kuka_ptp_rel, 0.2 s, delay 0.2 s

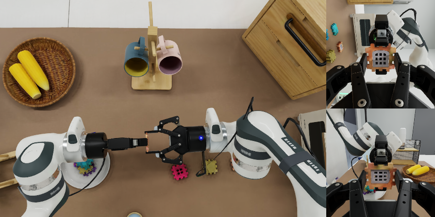R joints -7 15 27 -124 99 107 -138, 489 42 245, -5 100 0, 100 5 0, 54. L joints -3 6 -9 -134 -100 98 50, 488 53 244, 5 -100 -1, 0 -1 100, 51. Camera 487 4 911, 15 -1 -99, -2 -100 1

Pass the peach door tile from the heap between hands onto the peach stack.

R: PTP_REL {A1 0.10, A2 0.20, A3 -0.02, A4 0.12, A5 -0.02, A6 0.17, A7 -0.12}
R: GRIP(42.3)
L: PTP_REL {A1 -0.07, A2 -0.11, A3 0.03, A4 -0.19, A5 -0.21, A6 0.09, A7 0.09}
L: GRIP(87.6)
